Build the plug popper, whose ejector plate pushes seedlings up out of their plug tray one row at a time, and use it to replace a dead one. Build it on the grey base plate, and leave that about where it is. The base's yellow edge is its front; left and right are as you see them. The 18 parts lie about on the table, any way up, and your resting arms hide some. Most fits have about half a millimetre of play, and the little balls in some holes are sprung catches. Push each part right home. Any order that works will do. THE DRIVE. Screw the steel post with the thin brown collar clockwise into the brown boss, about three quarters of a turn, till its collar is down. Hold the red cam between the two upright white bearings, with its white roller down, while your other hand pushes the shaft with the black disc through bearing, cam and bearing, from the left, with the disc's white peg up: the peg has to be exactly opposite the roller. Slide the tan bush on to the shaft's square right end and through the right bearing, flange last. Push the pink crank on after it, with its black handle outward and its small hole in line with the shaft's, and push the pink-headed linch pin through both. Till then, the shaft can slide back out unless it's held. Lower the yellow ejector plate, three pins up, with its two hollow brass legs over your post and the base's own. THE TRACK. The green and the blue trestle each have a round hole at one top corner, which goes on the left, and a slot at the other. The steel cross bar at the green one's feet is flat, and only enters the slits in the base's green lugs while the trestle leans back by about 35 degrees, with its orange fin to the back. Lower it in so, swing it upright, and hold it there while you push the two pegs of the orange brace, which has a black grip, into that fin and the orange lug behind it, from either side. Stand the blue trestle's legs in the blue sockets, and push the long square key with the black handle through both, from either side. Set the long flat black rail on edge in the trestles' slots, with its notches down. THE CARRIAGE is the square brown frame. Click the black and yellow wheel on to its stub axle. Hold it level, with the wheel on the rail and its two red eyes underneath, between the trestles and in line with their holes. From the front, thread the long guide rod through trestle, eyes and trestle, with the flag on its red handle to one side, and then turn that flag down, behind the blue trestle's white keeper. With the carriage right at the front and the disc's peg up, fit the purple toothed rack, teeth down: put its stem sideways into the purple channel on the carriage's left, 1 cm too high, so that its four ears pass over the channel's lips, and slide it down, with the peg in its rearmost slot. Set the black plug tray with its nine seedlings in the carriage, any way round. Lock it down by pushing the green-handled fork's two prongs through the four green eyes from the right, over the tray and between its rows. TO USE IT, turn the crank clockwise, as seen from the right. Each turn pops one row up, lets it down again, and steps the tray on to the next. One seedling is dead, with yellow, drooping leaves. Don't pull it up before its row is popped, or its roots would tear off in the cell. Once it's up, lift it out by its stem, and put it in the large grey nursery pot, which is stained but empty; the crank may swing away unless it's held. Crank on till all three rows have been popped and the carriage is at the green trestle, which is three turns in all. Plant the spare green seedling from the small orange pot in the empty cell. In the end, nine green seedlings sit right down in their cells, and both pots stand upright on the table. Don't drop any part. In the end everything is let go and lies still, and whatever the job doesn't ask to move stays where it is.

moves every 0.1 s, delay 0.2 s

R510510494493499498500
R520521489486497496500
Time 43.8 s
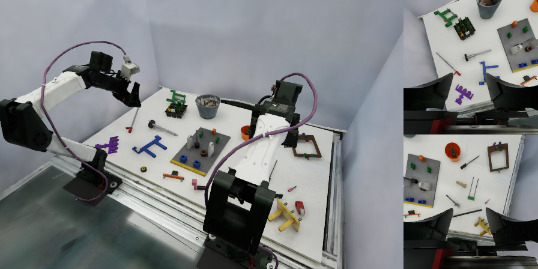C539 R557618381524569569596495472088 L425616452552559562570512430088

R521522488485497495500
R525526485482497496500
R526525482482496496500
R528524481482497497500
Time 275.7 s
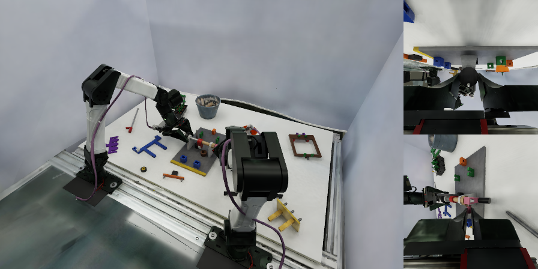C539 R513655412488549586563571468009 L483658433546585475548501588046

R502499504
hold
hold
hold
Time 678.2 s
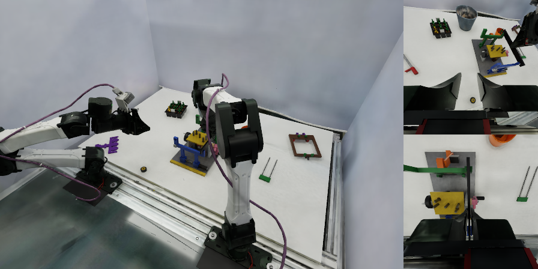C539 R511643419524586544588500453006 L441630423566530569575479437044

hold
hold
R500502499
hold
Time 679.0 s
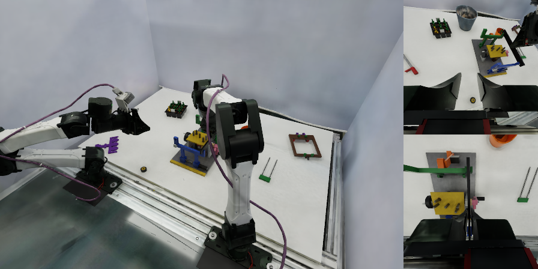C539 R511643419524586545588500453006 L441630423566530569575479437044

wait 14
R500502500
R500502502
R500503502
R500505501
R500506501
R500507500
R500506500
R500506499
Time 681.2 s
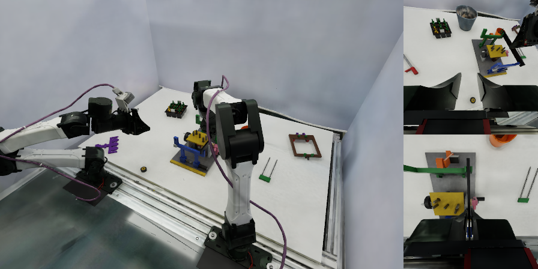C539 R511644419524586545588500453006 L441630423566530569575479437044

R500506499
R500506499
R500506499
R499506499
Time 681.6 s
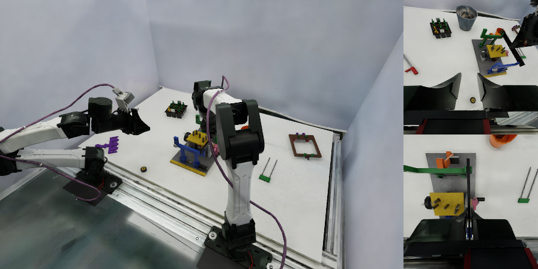C539 R511644419524585546588501453006 L441630423566530569575479437044

R499505499
R499505499
R500505499
R499505498
R499505498
R499505499
R500505499
R500504498
R500502498
R499500498
R499498498499500500494
R499497498
R499495499500500500494
R501495500
R502495501
R502495500
R501495500
R501495500
R501495500
R501495500
R501495500
R501495500
R501495500
R501495500
R501495501
R501495501
R501496501
R501497501
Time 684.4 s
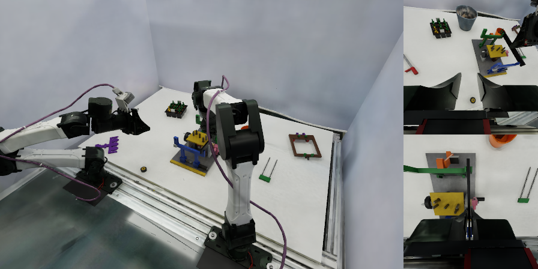C539 R511644419524586546588501453006 L441630423566530569575479437044

R501497501
R501497502
R501497502
R501497501
R501498501
R501498501
R501498501
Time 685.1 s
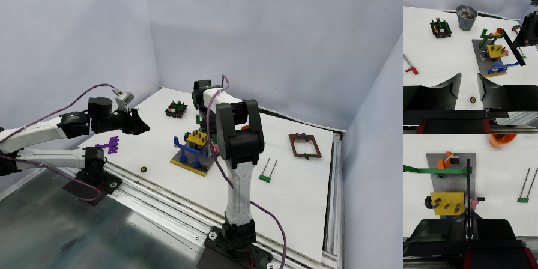C539 R511643419524586546588501453006 L441630423566530569575479437044

R501498501
R501498501
R501498502
R501498501
R501498501
R501498502
R501498502
R501498501
R501499501
R501499501
hold
R501499501
R501499502
R501499501
R501499501
hold
hold
R501499501
hold
R501499502
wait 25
R499501503503501499494
R499502505505501498494
R499504503504501497494
R497508498503500498494
R497509496
R497508496
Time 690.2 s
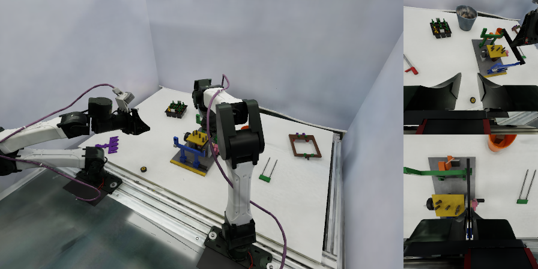C539 R512643420525584548588500453006 L441630423566530569575479437044

R497504498
R497503497
R497503497
R497504497
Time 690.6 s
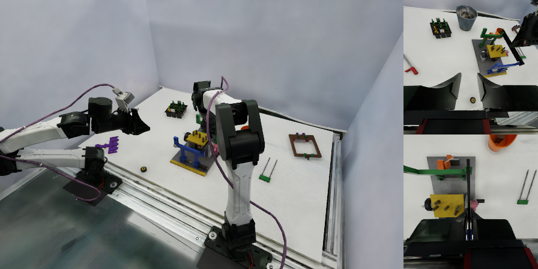C539 R512644420526584548588500453006 L441630423566530569575479437044

R497503497
R497504497
R497503497
R497504497
R497504497
R497503497
R497504497
R497504497
R497504497
R497504497
R497504497
R498504497
R499503497
R499504497
R499503497
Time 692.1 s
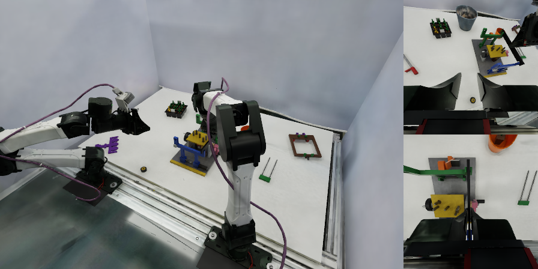C539 R512644420526583550588501453006 L441630423566530569575479437044

R499504497
R500502498
R501500498
R501499498
R501497498
R500496498500500500494
R500495498
R498495497
R497495496
R497495496
R498495495
R498495495
R498495495
R498495495
R498495495
R499496495
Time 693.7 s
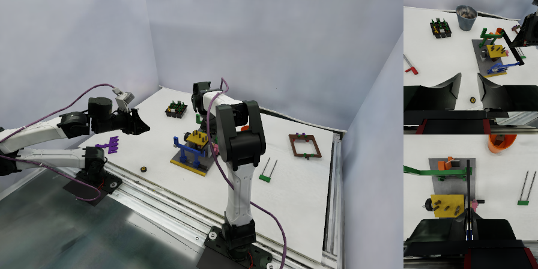C539 R512644420526582551588501453006 L441630423566530569575479437044

R499496496
R499497497
R499498497
R499498497
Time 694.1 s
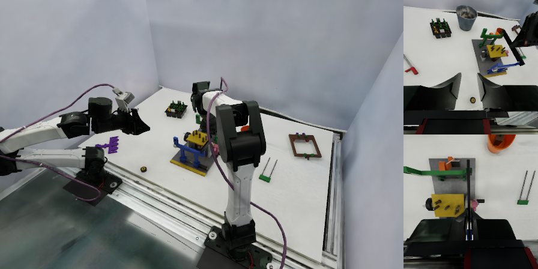C539 R512643420527582551588501453006 L441630423566530569575479437044

R499498497
R499498497
R499498497
R500498497
R500499498
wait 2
R500501501501500499494
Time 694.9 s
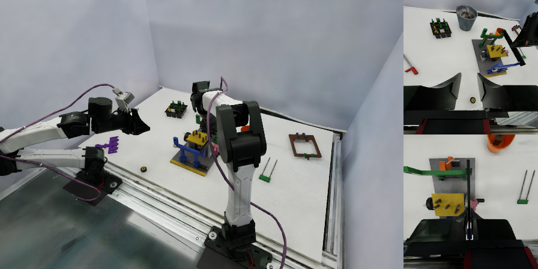C539 R511643419527582551588501452006 L441630423566530569575479437044

R501502503503500498494
R500504501502500498494
R500507500
R500507500
R500506500
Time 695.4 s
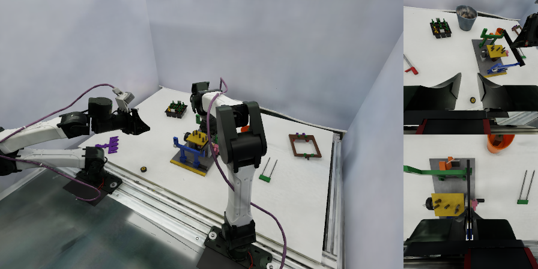C539 R511643419527581552588501453006 L441630423566530569575479437044

R500505500
R500505500
R500504500
R500504500
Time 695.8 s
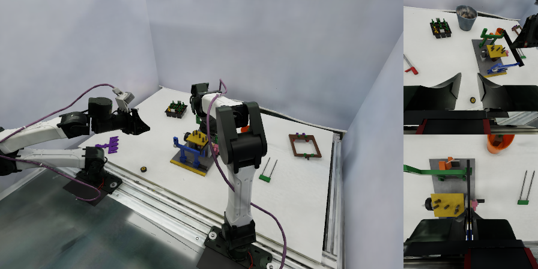C539 R511644419528580553588501452006 L441630423566530569575479437044

R500504500
R500504500
R500504500
R500504500
R500503500
R500503499
R500502499
R500502499
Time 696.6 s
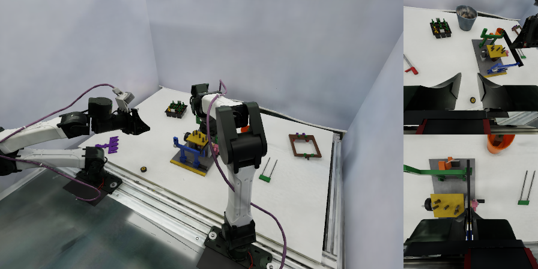C539 R511644419528580553588501452006 L441630423566530569575479437044

hold
hold
R500502500
R500502500499500499494
R500502500
R500502500
R500502500
R500502500
R500502500
R500502500
R500502500
R500502500
R500502500
R500502500
R500502500
R500502500
R500502500
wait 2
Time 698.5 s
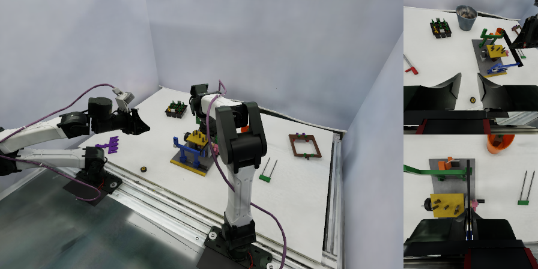C539 R511644419529580553588500452006 L441630423566530569575479437044

R500500499
R500497499
R500497499500500500520
R500497499500500500520
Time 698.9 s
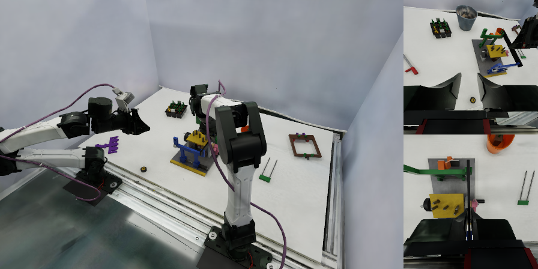C539 R511645419529580553588499452006 L441630423566530569575479437044

R500497499501500500518
R498496503503500502500
R497495505504500502500
R496495506504499503500
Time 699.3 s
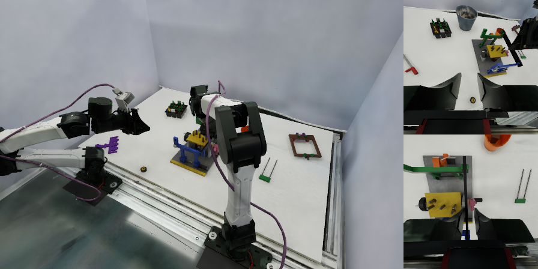C539 R512645417531581550588496452025 L441630423566530569575479437044

R496495506504499503500
R496495506504499503500
R496495505503499503500
R496495505504499503500
R496495505503499503500
R496496505503499503500
R496495505503499503500
R496496505503499503500
R496495505503499503500
R496496505503499503500
R496495505503499503500
R496495505504499503500
R496495505503499503500
R496495505503499503500
R496496505503499503500
R496495505504499503500
R496495505503499503500
R496495505503499503500
R496495505503499503500
R496495505503499503500
R496495505503499503500
R496495505503499503500
R496496505503499503500
R496496505503499502500
R496496504503499502500
R497496502
R498497502
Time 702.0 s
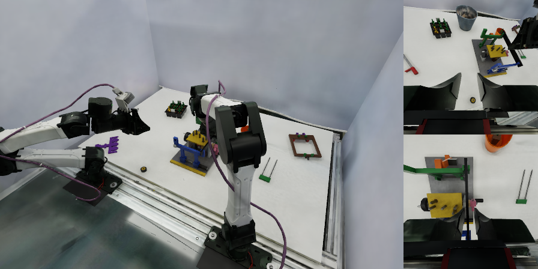C539 R512645418530580551588498452025 L441630423566530569575479437044

R499497501
R499497500
R499498500
R498498500
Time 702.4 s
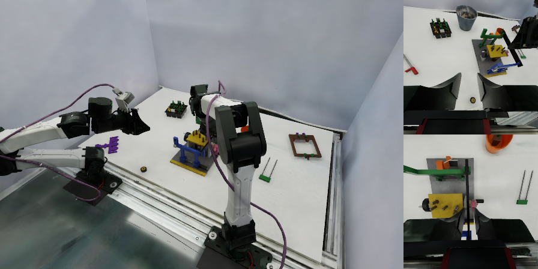C539 R512645419530580552588499452025 L441630423566530569575479437044

R498497500
R498498499
R499498500
R499498500
R499498500
R499498499
R499498499
R499498499
R499498499
R499498499
R499498499
R501493490497500499500
R502489481494500498500
R498479481493497500500
R492469485494494502500
R498463506498491506507
R507464521499489508507
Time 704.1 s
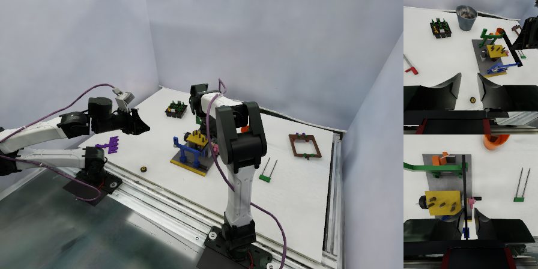C539 R512643416530582549588497452025 L441630423566530569575479437044

R520475528500489508505
R531489531500491507500
R532505528498491505500
R521510524498491504500
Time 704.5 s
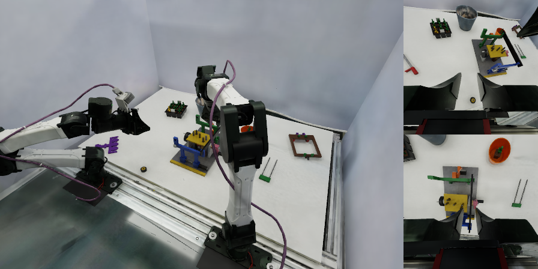C539 R514628423520581556590507458032 L441630423566530569575479437044

R522507526502491504500
R526504527504491504500
R534503530506492504500
R529503527505493503500
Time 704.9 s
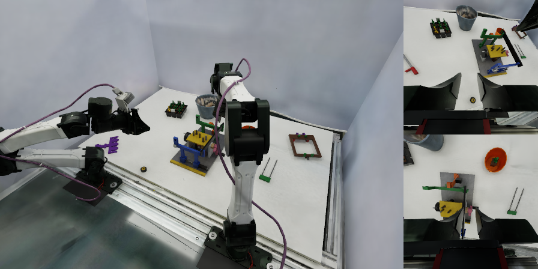C539 R523630429514582555592511462032 L441630423566530569575479437044

R529506525505492503500
R529506524506491503500
R536506526507491503500
R531504522506493501500
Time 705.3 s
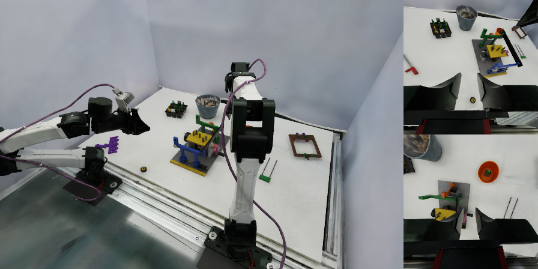C539 R534631434509580559592515465032 L441630423566530569575479437044

R532505521507493500500
R531505520508492500500
R537505522509491500500
R533507518507493500500
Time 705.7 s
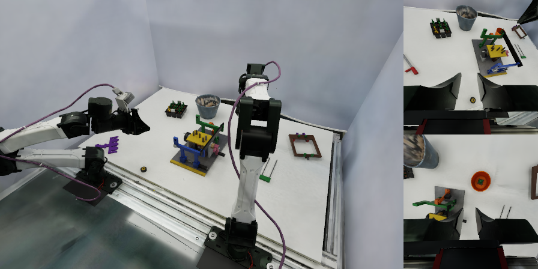C539 R545632438507578563593518468032 L441630423566530569575479437044

R536509516507493500500
R535508515508492499500
R540507516510491499500
R534507514508493499500
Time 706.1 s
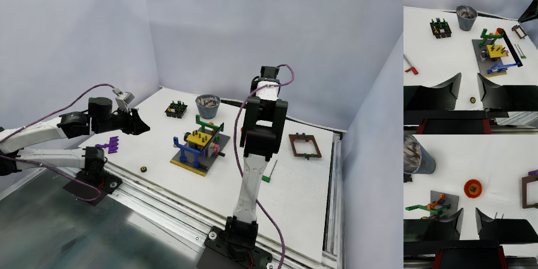C539 R556634441504574567594520471032 L441630423566530569575479437044

R535509511508493498500
R534508510509492497500
R540508510510491497500
R534509508508492498500
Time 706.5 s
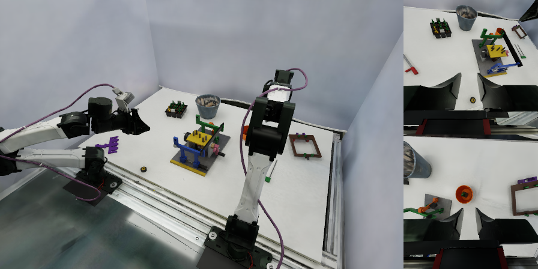C539 R568636442503570571595521475032 L441630423566530569575479437044

R536514505507493497500
R535513505508492496500
R539510504510491495500
R532510504509493496500
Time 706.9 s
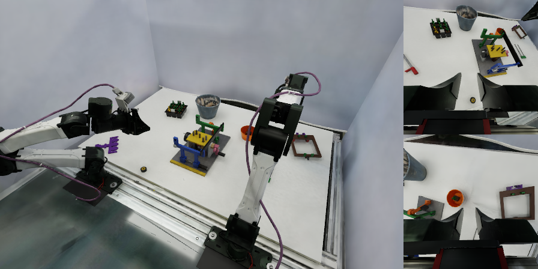C539 R579637442503566575596520479032 L441630423566530569575479437044

R535513500508493496500
R534515499508493496500
R538518496509492495500
R531519496507493496500
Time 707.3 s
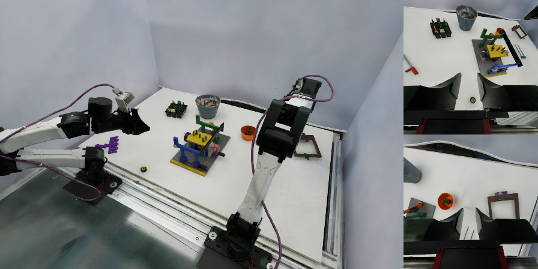C539 R591637441504559581597517483032 L441630423566530569575479437044

R532520493507493496500
R531520493507492495500
R535521491508492494500
R528520492506493495500
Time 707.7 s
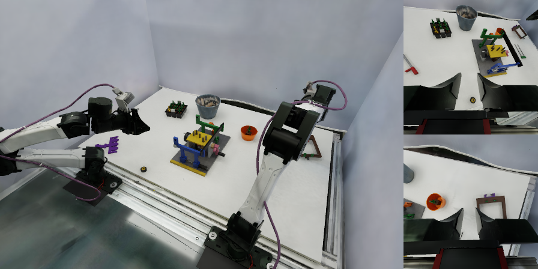C539 R602639439505553584598513486032 L441630423566530569575479437044

R529522488506494495500
R528522488507493494500
R532523485508492493500
R527522488506493494500
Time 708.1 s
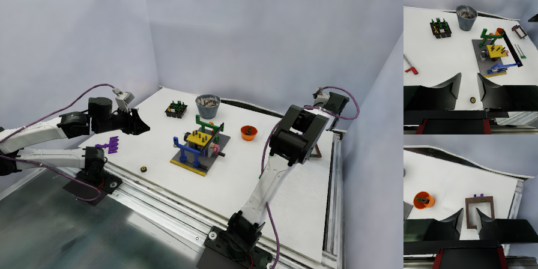C539 R613642435506548587599509488032 L441630423566530569575479437044

R527526484505495495500
R523528483504495496500
R525530481505496496500
R522529483504496497500
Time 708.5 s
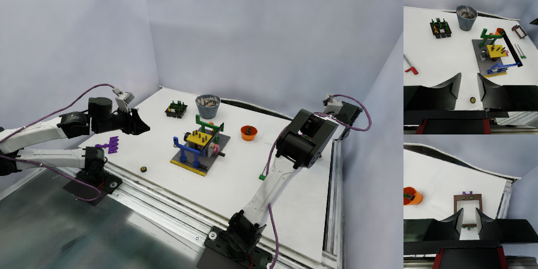C539 R623645430508543590599503490032 L441630423566530569575479437044

R520533483503497498500
R514532487502497499500
R510531491501497499500
R506528493501497500500
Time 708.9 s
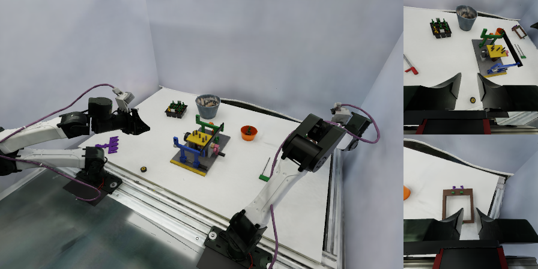C539 R631651424510540591599500489032 L441630423566530569575479437044

R502527498500497501500
R499524502500497502500
R497524505500497502500
R496522507500497502500
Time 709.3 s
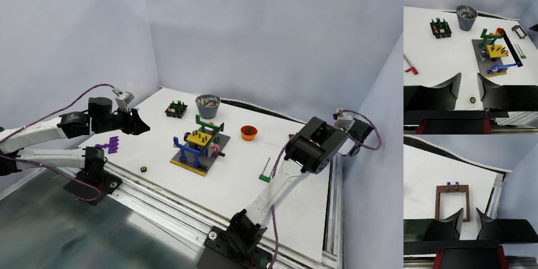C539 R634655422511540591599499488032 L441630423566530569575479437044

R497517507501497501500
R497508506502497500500
R496500506503496500500
R496500506502496500500
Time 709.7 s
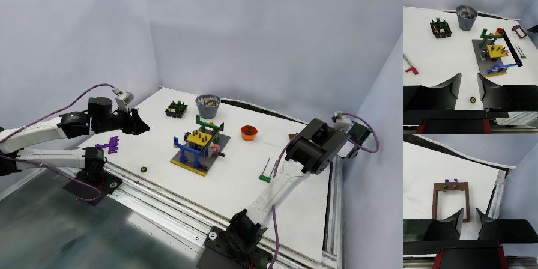C539 R634659423511541591599500488032 L441630423566530569575479437044

R495501505502496500500
R495501505502496500500
R495501505502496500500
R495501505502496500500
R495501505502496500500
R496501505502496500500
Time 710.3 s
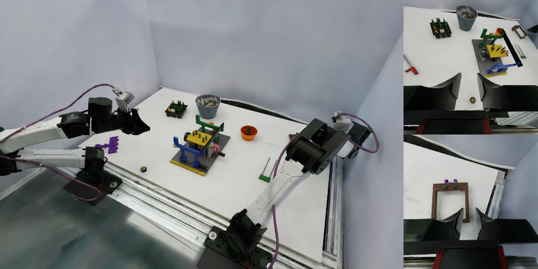C539 R634659423511540591599499488032 L441630423566530569575479437044

R497502504501497500500
R498503503
R499504503
R499503503
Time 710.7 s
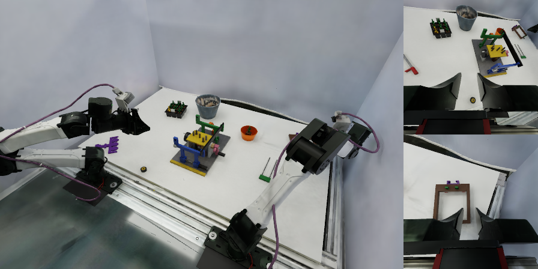C539 R633658423509539592600500491032 L441630423566530569575479437044

R499504503
R499504503
R499504503
R499504503
R499504502
R499503502
R500502502
hold
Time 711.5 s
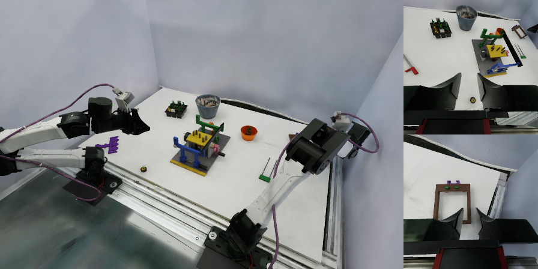C539 R633659424508539592600500491032 L441630423566530569575479437044

hold
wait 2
R501506506
R502511511
R502511510
